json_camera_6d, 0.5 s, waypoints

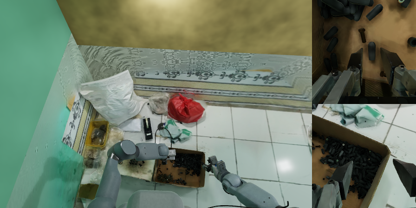R 332 378 1331, -24 -14 96, 93 -33 18, 59. L 69 444 1527, 11 47 87, 8 87 -48, 25. Camera 1568, 0 -49 -87
{"right": {"position": [0.332, 0.378, 1.331], "rotation": [-0.290, -0.935, -0.206, 0.927, -0.328, 0.183], "gripper": 0.059}, "left": {"position": [0.069, 0.444, 1.527], "rotation": [0.990, -0.127, -0.060, 0.083, 0.872, -0.483], "gripper": 0.025}}

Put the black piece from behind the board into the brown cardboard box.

{"right": {"position": [0.332, 0.378, 1.331], "rotation": [-0.289, -0.935, -0.206, 0.927, -0.327, 0.184], "gripper": 0.060}, "left": {"position": [0.067, 0.445, 1.529], "rotation": [0.990, -0.132, -0.054, 0.089, 0.869, -0.487], "gripper": 0.026}}
